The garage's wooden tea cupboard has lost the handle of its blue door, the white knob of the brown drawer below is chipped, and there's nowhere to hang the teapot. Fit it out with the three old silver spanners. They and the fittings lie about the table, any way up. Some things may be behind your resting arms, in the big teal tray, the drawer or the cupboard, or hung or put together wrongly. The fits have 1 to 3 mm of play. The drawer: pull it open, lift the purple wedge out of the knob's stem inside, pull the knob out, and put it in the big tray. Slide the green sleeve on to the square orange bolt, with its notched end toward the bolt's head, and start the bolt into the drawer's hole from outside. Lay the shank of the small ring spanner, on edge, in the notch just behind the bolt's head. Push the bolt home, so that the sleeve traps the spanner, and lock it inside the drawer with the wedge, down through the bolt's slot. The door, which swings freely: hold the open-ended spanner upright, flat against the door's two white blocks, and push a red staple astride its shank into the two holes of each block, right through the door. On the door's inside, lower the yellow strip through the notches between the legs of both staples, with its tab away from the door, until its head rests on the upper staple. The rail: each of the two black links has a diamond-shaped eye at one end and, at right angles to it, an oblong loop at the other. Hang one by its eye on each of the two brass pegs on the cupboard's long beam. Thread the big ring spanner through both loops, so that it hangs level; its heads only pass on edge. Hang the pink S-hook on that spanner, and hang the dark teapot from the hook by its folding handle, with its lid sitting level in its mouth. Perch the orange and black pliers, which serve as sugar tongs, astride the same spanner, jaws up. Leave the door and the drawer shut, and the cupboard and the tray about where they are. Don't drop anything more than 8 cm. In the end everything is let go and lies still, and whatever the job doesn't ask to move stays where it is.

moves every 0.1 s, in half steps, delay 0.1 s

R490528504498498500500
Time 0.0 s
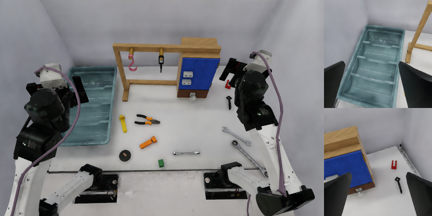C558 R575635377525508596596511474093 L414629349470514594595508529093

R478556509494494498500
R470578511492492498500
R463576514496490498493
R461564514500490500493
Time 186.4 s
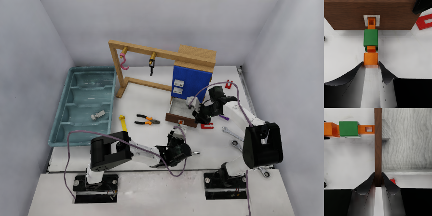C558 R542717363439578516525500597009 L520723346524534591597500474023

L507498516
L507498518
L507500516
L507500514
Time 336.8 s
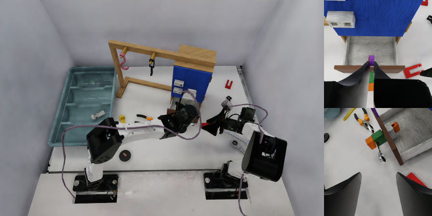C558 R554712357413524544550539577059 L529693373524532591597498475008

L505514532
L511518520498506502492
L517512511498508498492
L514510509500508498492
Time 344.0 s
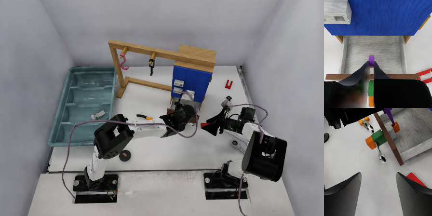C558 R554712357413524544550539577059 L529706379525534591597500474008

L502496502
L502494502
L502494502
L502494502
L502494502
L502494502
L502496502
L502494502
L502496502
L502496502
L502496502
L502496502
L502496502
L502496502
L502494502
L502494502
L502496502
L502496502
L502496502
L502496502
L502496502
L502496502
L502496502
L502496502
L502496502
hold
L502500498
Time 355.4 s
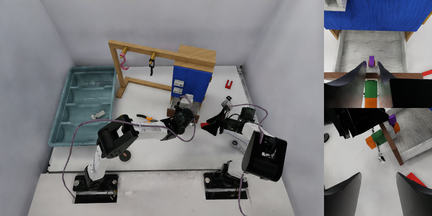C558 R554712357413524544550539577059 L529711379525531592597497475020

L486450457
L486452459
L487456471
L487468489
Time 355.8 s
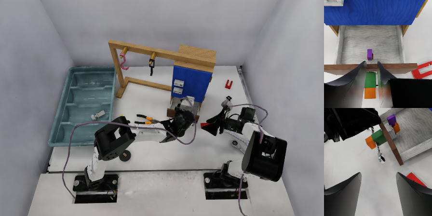C558 R554712357413524544550539577059 L530708374527532591596499472020

L484480497
L486480497
L486480499
L486478499
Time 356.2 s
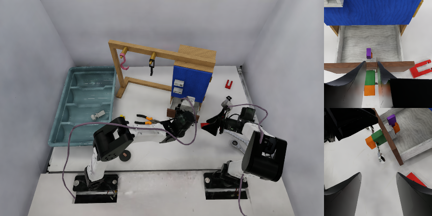C558 R554712357413524544550539577059 L529708373527532591596499472020

L486478501
L486478501
L486478499
L488478499
L488478499
L488478499
L488478499
L488478499
L488478499
L492476500
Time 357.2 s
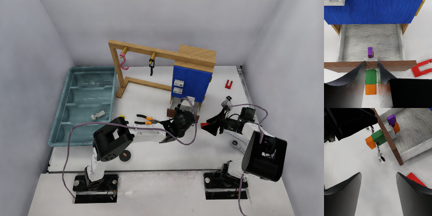C558 R554712357413524544550539577059 L529708373526533591596500473020

L496484500
L498494500
hold
hold
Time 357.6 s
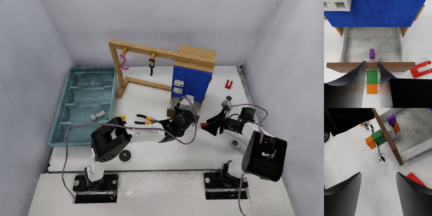C558 R554712357413524544550539577059 L528705373525532591596499474020

hold
hold
L503498518490500502489
L505498532480500505489
L510496540476500505492
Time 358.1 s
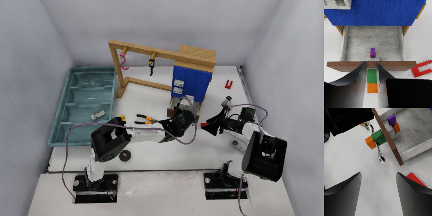C558 R554712357413524544550539577059 L527705373524534591597500474013

L514502543476502503490
L511534532474504509491
L511558520473506513500
L513558515475506513500
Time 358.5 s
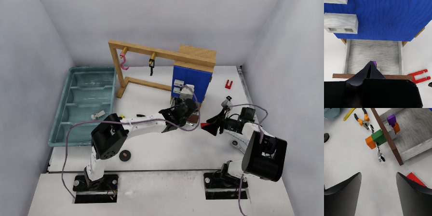C558 R554712357413524544550539577059 L528700380523540589597497477000

L511544512480506509500
L510538510486506505500
L510538508488506503500
L512542507490504500500
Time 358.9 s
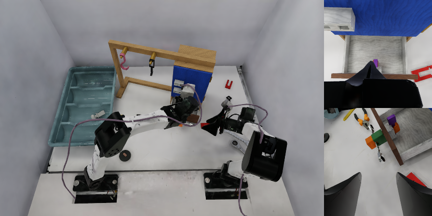C558 R554712357413524544550539577059 L528703380522547586597499476000

L512538509492504500500
L512534509494504500500
L512528509494504500500
L512526509
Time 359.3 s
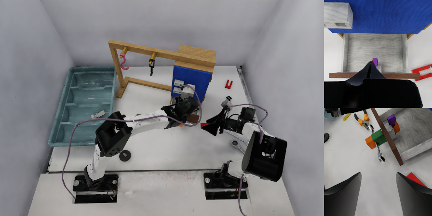C558 R554712357413524544550539577059 L528705380522549585597499476000

L510526510
L510526510
L510526510
L510526510
L510526510
L510522508
L510510506
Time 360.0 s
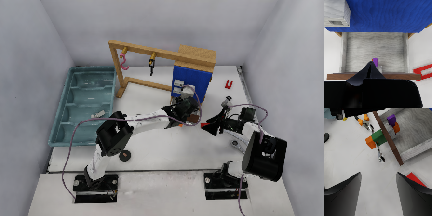C558 R554712357413524544550539577059 L528708381522550584597500475000

L510494504
L508488502
L504490502
L502494500
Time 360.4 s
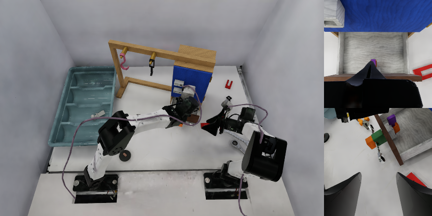C558 R554712357413524544550539577059 L529709381523551583597499474000

L502494500
L502494500
L502494500
L502494500
L502494500
L500494500
L502494500
L502494500
L500494500
L500494500
L500494500
L502498502
L500504502
L500508502
L500514502
L500520502
L498526500
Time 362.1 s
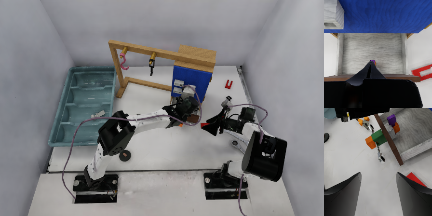C558 R554712357413524544550539577059 L530709382523550583597498474000

L496534500
L494538498
L492536498
L490534496
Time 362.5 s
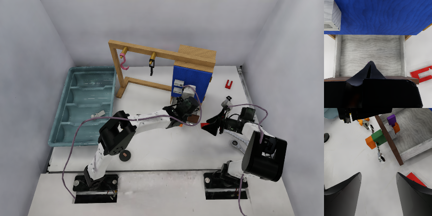C558 R554712357413524544550539577059 L531710382524549584596497474000

L490528496
L490526496
L490526496
L490526496
